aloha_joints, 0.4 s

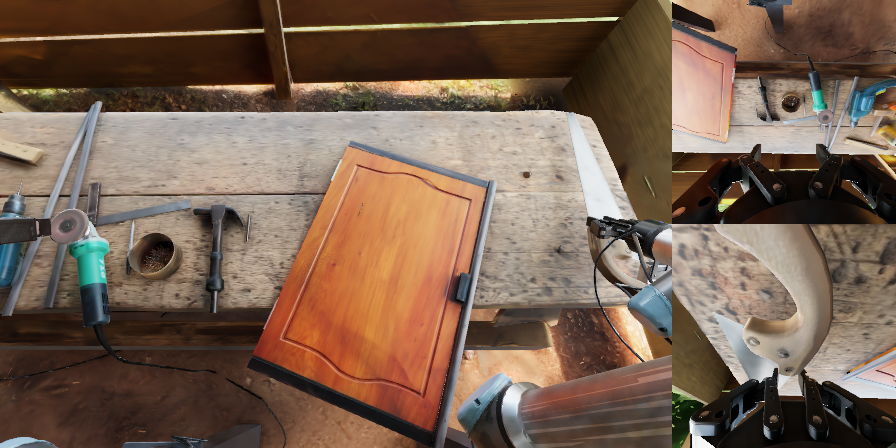R joints 34 -73 128 -171 -56 -49, 532 -642 92, 67 2 -75, -2 100 1, 35. L joints 72 -127 112 -103 -83 -16, 371 419 422, 49 -2 -87, 0 100 -2, 88. Camera 178 -1 814, 44 0 -90, -1 -100 0
[1.263, -2.217, 1.948, -1.800, -1.440, -0.272, 1.00, 0.597, -1.273, 2.241, -2.984, -0.975, -0.852, 0.40]

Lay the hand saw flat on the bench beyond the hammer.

[1.263, -2.217, 1.948, -1.800, -1.440, -0.272, 1.00, 0.598, -1.286, 2.237, -2.977, -0.975, -0.850, 0.00]
